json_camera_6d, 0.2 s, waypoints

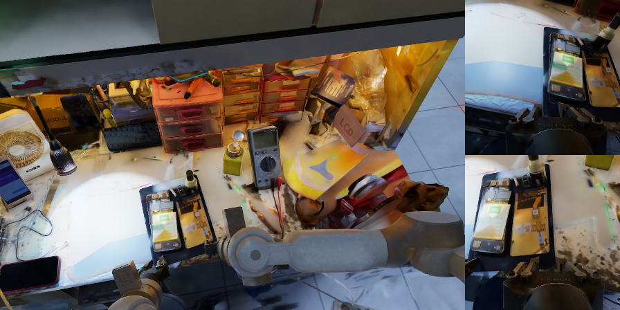R -51 241 934, -29 18 94, 94 -12 32, 29. L -200 278 910, -6 -10 99, 93 -36 2, 28. Camera 923, 0 -56 -83
{"right": {"position": [-0.051, 0.241, 0.934], "rotation": [-0.166, -0.976, 0.139, 0.942, -0.115, 0.316], "gripper": 0.029}, "left": {"position": [-0.200, 0.278, 0.910], "rotation": [-0.354, -0.928, -0.113, 0.933, -0.359, 0.023], "gripper": 0.028}}

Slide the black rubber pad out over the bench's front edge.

{"right": {"position": [-0.053, 0.255, 0.923], "rotation": [-0.186, -0.973, 0.140, 0.933, -0.130, 0.337], "gripper": 0.029}, "left": {"position": [-0.183, 0.287, 0.903], "rotation": [-0.357, -0.928, -0.104, 0.933, -0.359, -0.007], "gripper": 0.028}}
